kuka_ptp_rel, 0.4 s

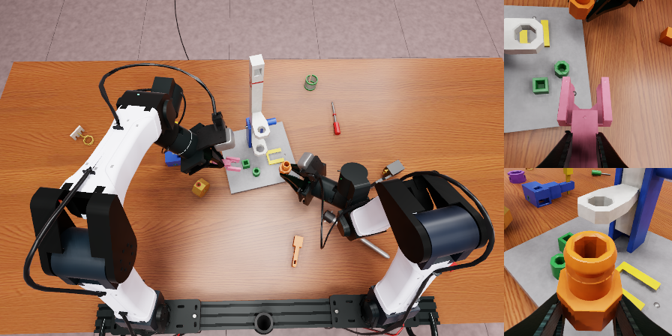R joints 12 114 23 68 -42 -15, 340 -69 68, 55 79 -28, 82 -57 0, 29. L joints -7 109 86 -68 39 75, 335 103 154, -8 -62 -78, -98 -9 17, 15. Camera 58 35 795, 37 -1 -93, -2 -100 1

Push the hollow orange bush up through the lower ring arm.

R: PTP_REL {A1 4.47, A2 10.51, A3 7.11, A4 4.56, A5 4.09, A6 1.83}
R: GRIP(0.0)
L: PTP_REL {A1 5.80, A2 20.07, A3 18.45, A4 -10.46, A5 10.28, A6 20.52}
L: GRIP(0.0)
